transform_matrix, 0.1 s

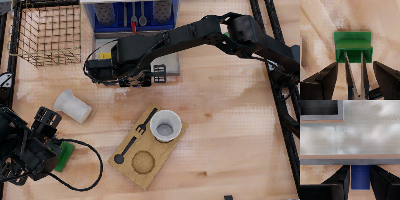R 22 15 33, 22 -1 -98, -3 -100 0, 22. L -188 263 110, 0 0 -100, -88 47 0, 44. Camera -312 -15 791, 33 -1 -94, -7 -100 -1
right matrix: 0.975 -0.031 0.219 0.022 -0.031 -1.000 -0.006 0.015 0.219 -0.001 -0.976 0.033; gripper: 0.022
left matrix: -0.472 -0.881 0.002 -0.188 -0.881 0.472 -0.005 0.263 0.003 -0.004 -1.000 0.110; gripper: 0.044

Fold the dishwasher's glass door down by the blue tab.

right matrix: 0.975 -0.032 0.218 0.022 -0.030 -0.999 -0.010 0.015 0.218 0.003 -0.976 0.033; gripper: 0.011
left matrix: -0.472 -0.881 0.003 -0.188 -0.881 0.472 -0.005 0.263 0.003 -0.004 -1.000 0.110
